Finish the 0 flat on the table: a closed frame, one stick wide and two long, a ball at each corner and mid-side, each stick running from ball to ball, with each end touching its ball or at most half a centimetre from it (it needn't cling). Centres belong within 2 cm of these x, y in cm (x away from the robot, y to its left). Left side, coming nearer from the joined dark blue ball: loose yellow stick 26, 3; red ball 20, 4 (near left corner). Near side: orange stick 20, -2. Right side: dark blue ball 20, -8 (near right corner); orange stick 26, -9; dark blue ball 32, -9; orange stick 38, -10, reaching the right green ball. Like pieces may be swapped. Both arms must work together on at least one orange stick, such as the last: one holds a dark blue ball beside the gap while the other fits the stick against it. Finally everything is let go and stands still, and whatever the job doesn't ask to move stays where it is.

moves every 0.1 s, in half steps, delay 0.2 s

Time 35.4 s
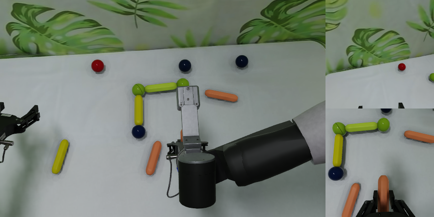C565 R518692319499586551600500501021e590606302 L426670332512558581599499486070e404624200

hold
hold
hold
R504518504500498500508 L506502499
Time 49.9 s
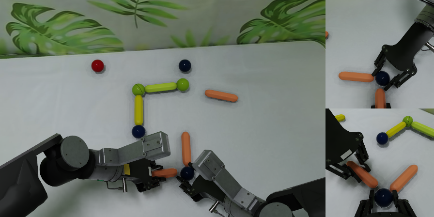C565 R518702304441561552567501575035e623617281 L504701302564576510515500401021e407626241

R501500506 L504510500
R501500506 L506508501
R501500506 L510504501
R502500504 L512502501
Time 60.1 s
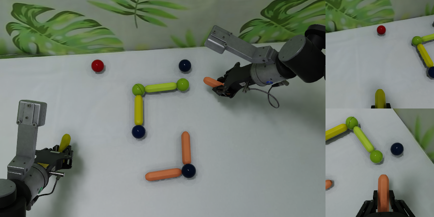C565 R538690356457586528553499585021e618595290 L449690315508578562599500486021e396610217

R470502481498536502500 L566488499500496498500
R468502480498534502500 L566492499500496498500
R466502480498534500500 L566496499500494498500
R464502482500536502500 L569500497500494496500
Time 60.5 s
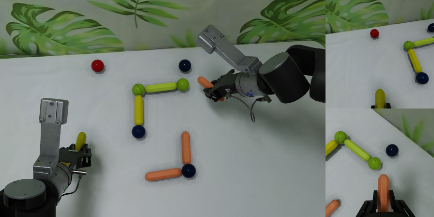C565 R532689354468586540577499564021e617599291 L461688315504578563600501492021e400621222

R462502482500534502500 L569502497500496496500e540570524
R464504480498534502500 L567504497500494498500e546570525
R464502482498536502500 L567506497500494498500
R465504484500534502500 L564508499500494498500
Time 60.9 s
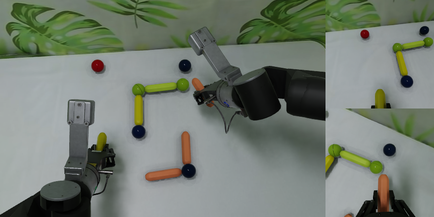C565 R527689352478586547590499543021e612603293 L472688315502578563600501496021e406631227

R473504487500518500500 L540506498
R477508487498518500500 L534506500498498498500
R483508492500524500500 L528508499500496500500
R477508489500520502500 L532506499
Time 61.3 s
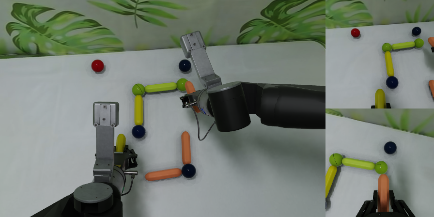C565 R523690350488586550597499525021e605607297 L481690314500578563600500499021e414640231

R485506492498512502500 L522504498
R490506495498510500500 L516504500500498500500e524522499
R494506497500512500500 L514504500e525524497
R490508495500510502500 L514506500498496500500
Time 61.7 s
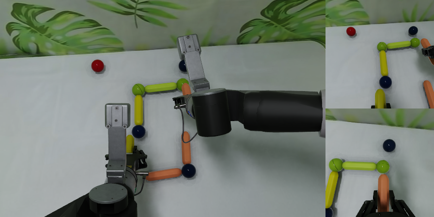C565 R520691348494586551599500513021e599610298 L486691314500577563600500501021e419645232

R492508495500510500500 L512504501
R494508497498510500500e479492508 L512502501
R492506497498510502500e479490510 L512504499
R496500504502508500500 L510504499500498500500
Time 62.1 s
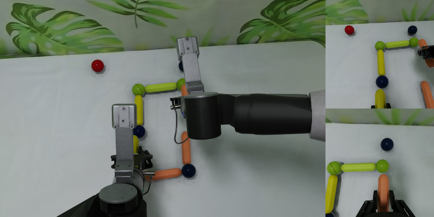C565 R519693347497586551600500506021e596611299 L489692314499578563600500502021e422647233

L506502501
Le509508493
Le505506492
hold
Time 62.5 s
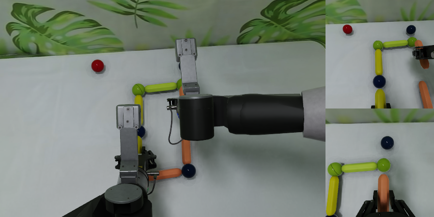C565 R518693347498586551600500504021e594610300 L490692314498578563600500503021e423648233

hold
hold
R500518500500500500508 L500516502502500500508
R502536500 L502534504
R502546498 L502548498
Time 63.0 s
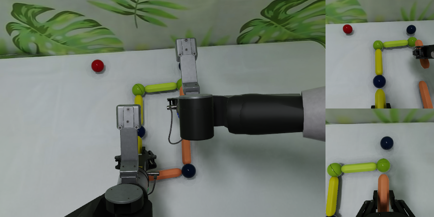C565 R518693348498586552600500503021e594611300 L490693315498577564600500503021e424649232

R502546498 L500548498
R500536498 L500538496e512512481
R500528498 L500528496e514514481
R500516502 L502516500
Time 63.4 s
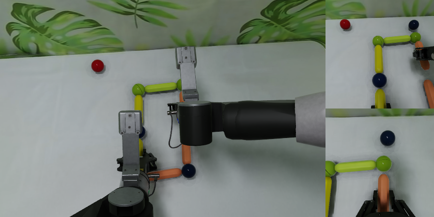C565 R519702348498586551600500503022e592614299 L490701315498577564600500503021e425650230

R500510504e491494505 L500510504
R499504510e491490505 L499504510
R500500514 L499504512
R501500510 L499502510e513508495
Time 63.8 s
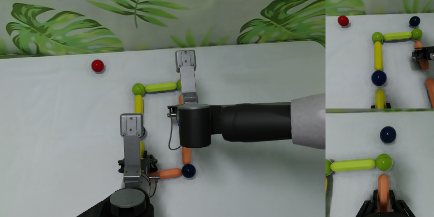C565 R518704349498586552600501503022e591614299 L490703316498577564600500503021e426652229

R501500506 L499502506e513510491
R500500504500500500514 L500502500498500500514
R500500502500500500512 L500502500498500500511
R500500500500500500508 L500502500500500500508
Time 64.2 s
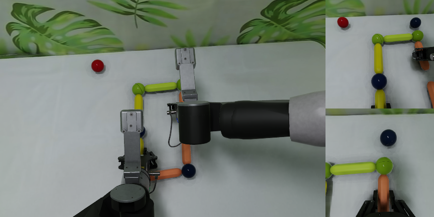C565 R518704350498586552600500503025e591614300 L490703317498577563600500503025e428653228

hold
hold
hold
R500490500 L500492498
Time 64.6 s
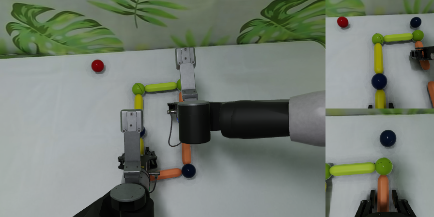C565 R518704350498586552600500503033e591614300 L490704317498577563600500503032e428653228

R500482500 L500482498
R500462502 L500464500
R500448504 L498450504
R497454512 L492442515504504500500e502502496
R498468516500498500500 L487440525506508499500e494498495
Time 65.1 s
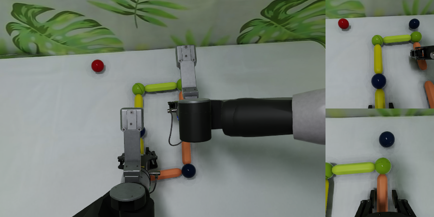C565 R519699349499586551600500503033e592612300 L490698317498578563600500503032e427652228

R502478516500496500500 L477452542506510499512
R504478519 L466464557508514499512
R502484514 L467474549508510501508
R500488516500498500500 L460484550508508503513
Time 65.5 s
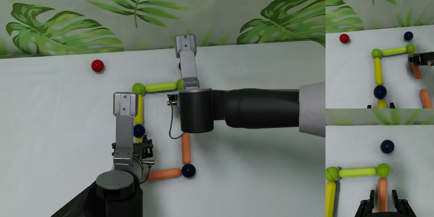C565 R519694352498586551600500505033e593609301 L487689324505575566600499494042e425650229

R502488520 L464490558506510501512
R503486526502498500500 L451490567508508503508e476476514
R503488528502496500508 L453492567508510501500
R505490531502496500508 L455496566506510501500
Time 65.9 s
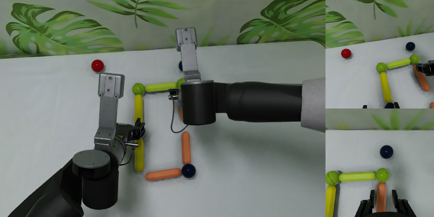C565 R519692355497586551600500506033e593607301 L481687335510572569599499486054e419645232

R507488533502498500506 L451496567508508501500
R507490531500498500507 L455496568508510501500
R505490531500496500506e504508498 L453500565506510501500
R503492530e502510496 L455500568506510501500
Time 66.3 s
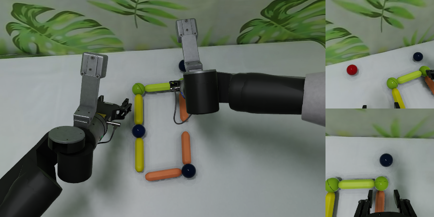C565 R519691360495586551600500509042e593607301 L473687347517568571597499478055e415640236

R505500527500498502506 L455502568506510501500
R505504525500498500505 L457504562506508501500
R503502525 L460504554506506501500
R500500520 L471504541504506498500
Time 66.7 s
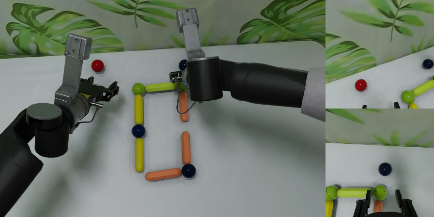C565 R520691366494586551599500511050e593607301 L465687360523565572595500470055e414636241

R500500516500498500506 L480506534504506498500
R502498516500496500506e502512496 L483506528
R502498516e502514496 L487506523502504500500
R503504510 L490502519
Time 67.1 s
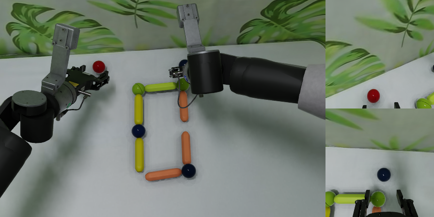C565 R520690369494586551599499513055e592608301 L461689367526563573594500466055e414634244

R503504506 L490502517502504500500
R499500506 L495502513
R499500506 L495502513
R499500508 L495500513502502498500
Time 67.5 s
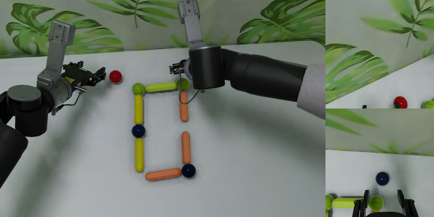C565 R521691371494586551599500513055e592609301 L459690370528562573593500464055e415633247

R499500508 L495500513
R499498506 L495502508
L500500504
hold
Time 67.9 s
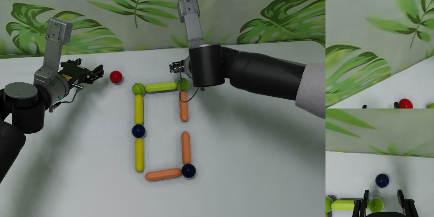C565 R521691372494586550599500513055e592609301 L458690372529562573593500463055e415633248

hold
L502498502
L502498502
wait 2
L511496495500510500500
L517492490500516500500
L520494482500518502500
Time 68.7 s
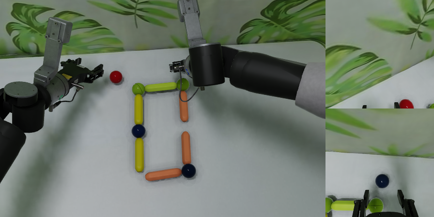C565 R521691372493586550599500513055e592609301 L459690372532562572592499460055e415633248

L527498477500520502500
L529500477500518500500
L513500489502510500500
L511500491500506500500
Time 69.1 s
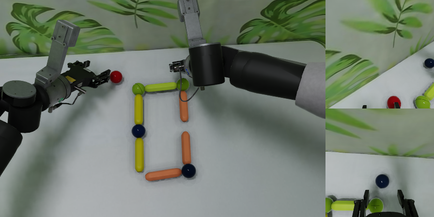C565 R521691372493586551599500513055e592609301 L464690368541562567586500448055e414631248

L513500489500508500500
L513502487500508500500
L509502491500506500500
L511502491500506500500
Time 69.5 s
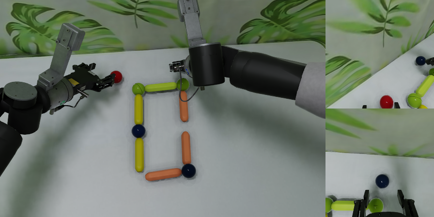C565 R521691372493586551599500513055e592609301 L467690366545561565583500444055e413631248

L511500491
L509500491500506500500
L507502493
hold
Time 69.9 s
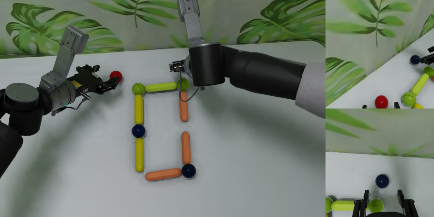C565 R521691372493586551599500513055e592609301 L470690364548561563580499440055e413630247

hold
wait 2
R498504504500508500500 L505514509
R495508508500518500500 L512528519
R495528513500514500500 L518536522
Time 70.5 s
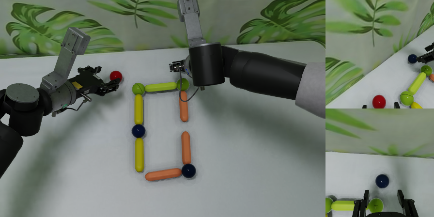C565 R521691373496586551600500509055e589610301 L470692365547561563580500440055e414631249

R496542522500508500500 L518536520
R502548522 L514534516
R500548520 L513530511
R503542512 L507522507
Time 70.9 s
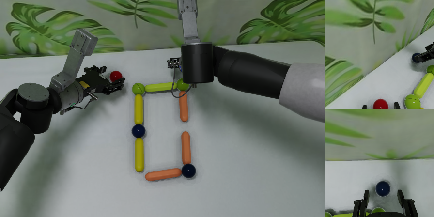C565 R520696378498585552600500504055e585612301 L473698369547561563580500440055e418633252

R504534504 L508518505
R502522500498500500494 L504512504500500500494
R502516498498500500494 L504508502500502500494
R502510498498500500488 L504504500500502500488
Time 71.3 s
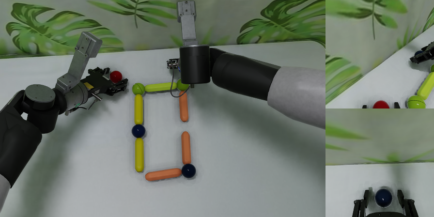C565 R520702380498586552600500503054e581615301 L474702370547561563580500440053e421635254

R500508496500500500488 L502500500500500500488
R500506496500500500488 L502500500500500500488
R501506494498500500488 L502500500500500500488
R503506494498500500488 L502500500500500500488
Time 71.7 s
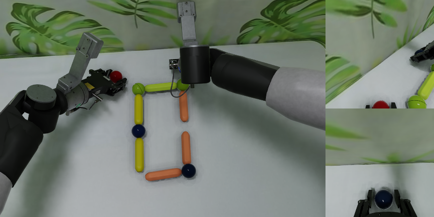C565 R520702380498585552600500503039e581615301 L474702370548561563580500440038e421635254

R502506496498500500490 L502500500500500500490
R502504496500500500494 L502500500500500500494
R502504496500500500494 L502500500500500500494
R502498496498500500494 L502494498500500500494
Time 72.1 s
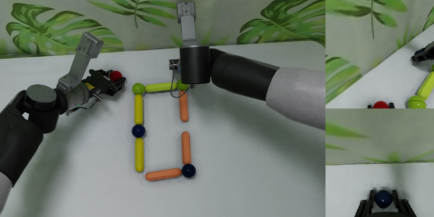C565 R520702380498586552600500504035e581615301 L474702370548561563580500440035e421635254

R502492496498502500504 L500486498498500500504
R502472498 L498468500
R500454500 L496450504
R503450492 L499442494
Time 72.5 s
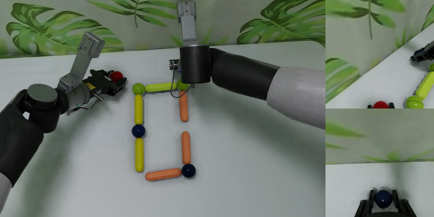C565 R520700379498586551600500503035e582614301 L475700369547563562579500439035e420634253

R504458482e530494497 L500444480
R507468469e537502494 L505456456
R508478459 L509470439502502498500
R508490465 L508486447
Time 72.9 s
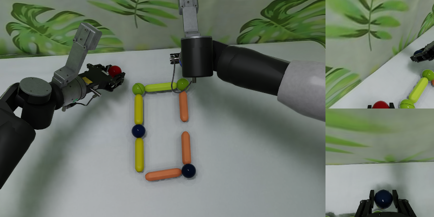C565 R521691377499586552600500503035e586612301 L475689365547562563580500440035e415631250

R508494465 L506492446
R511494457 L507492436
R512494449 L510496425498502500500
R508500467 L505498452
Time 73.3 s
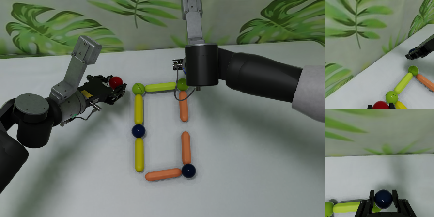C565 R522688369498586552600500503035e592612300 L477687354548561563579500439035e410630242

R508502463 L505500454e488500464
R513500451 L506498440e485496454
R513502439 L510502425
R510504461 L507500454
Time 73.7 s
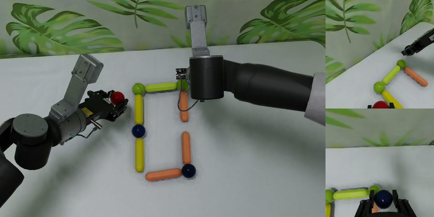C565 R524687362498586552600500503035e597611299 L479687342548562562579500438035e406628234

R510506461e516488498 L507500454500502500500
R515506449e521484496 L506498440
R514504441 L510502425
R510502465 L507504450
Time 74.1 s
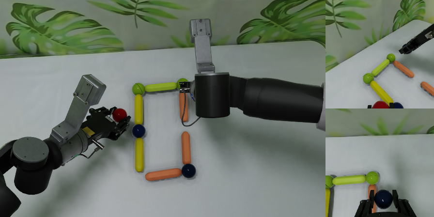C565 R526688352498586551600501503035e601611297 L480686331549561562578501438035e403626227

R510504463 L509504451498502498500
R513508449 L509502439
R515512435e515486496 L510508423498502500500
R510510459e506480503 L507506450
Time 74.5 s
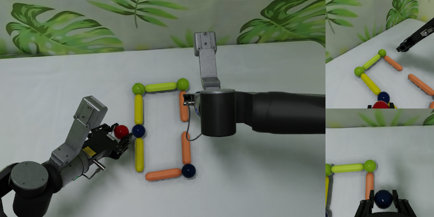C565 R527688344498586552600501503035e604609296 L482686321549561562578500437035e400622221

R510504467 L507508450
R510504461 L506506442
R511510453 L509512433498502500500
R510512461e502484502 L508510449
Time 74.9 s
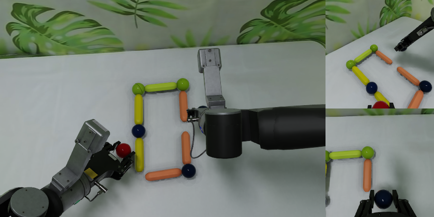C565 R529689336498586552600501503035e606607296 L484687309550561562578501437035e398617216

R510510467e497478506 L506510458
R507504477 L506508466
R504504478 L503508472498502500500
R504506480 L502508478
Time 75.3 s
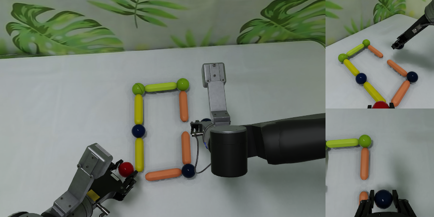C565 R531690330498586551600501503035e607605296 L485689301550561561577500436035e397614213

R506506483e493482507 L502506482
R506508485e491476509 L502506482
R503500490 L502504484
R503502488 L502504484
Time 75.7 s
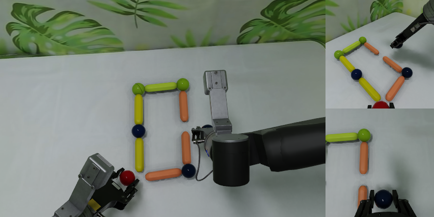C565 R532691327498586551600500503035e606604296 L486690297551561561577500436035e397613212

R503504486 L501504486
R503504490e491484507 L499504490
R503502492e491484507 L499502494
hold
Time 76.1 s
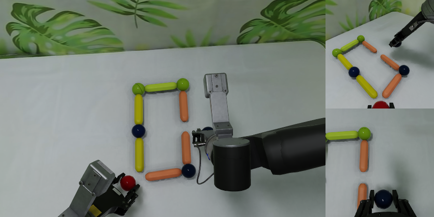C565 R532692325498586551600501503035e605602297 L486691295551561560577500436035e397612211

hold
R500502496
R500502496
hold
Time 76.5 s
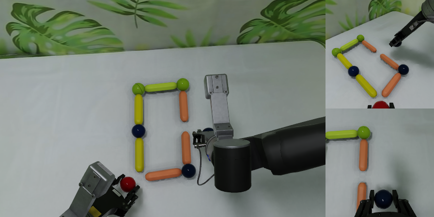C565 R532692325498586551600500503035e604600298 L486691295551561560577500436035e397613211

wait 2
R491502511500500498508 L507502509500500500508
R481500526 L512504515
R469502543 L512512519
R462506550 L510518521
R470520539 L508526517
R481532524 L509528511
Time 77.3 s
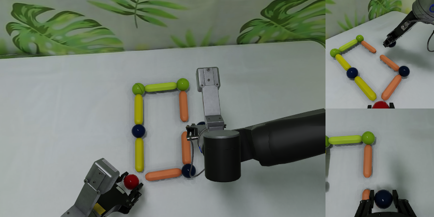C565 R527692332499586551600500503035e600601300 L488693298550561561577500436035e398616213

R493544509 L505532507
R498546504 L506532505
R500540500 L504526502
R502530500 L502522498
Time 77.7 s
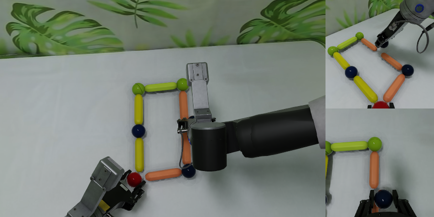C565 R524699336499586552600500503035e595604301 L489699299550561561577500436035e400621214

R500518500 L502514500
R496510500 L504510502
R490508499 L508504505
R484506496 L509504507
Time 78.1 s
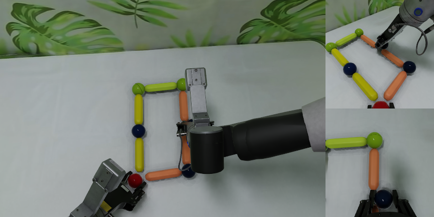C565 R523702336499586552600500503035e594607301 L489702299550561561577500436035e401624214

R483506494 L509504509
R485506494 L507502511
R490506495 L505502509
R494504495 L503502506
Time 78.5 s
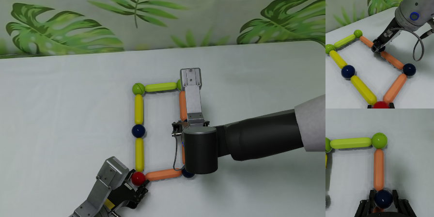C565 R520703336499585552600500503035e591607301 L491702301551561561577500436035e402625215

R496504496498500502514 L502502504500500500514
R498504498498500502511 L500502502500500500511
R502504498500500500507 L500502502500500500507
hold
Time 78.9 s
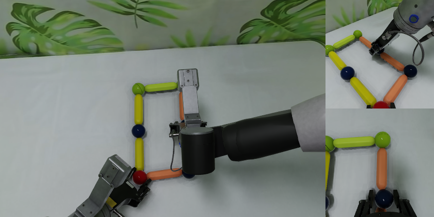C565 R519703335498586551600500503046e591608301 L492702302551561561577500436045e402626215

hold
hold
R502490500 L500488502
R500480500 L500478502
R498456502 L498456502
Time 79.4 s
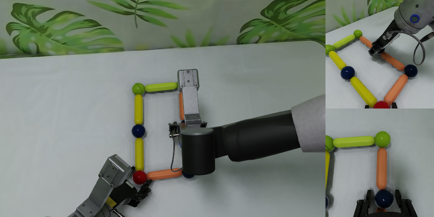C565 R520703335498586551600500503046e591607301 L492702301551561561577500436045e402625215

R500440504 L498442502
R517430510502490502500 L479432510
R535430512502480500500 L458432518
R555422514502476500514 L439426524500500502514
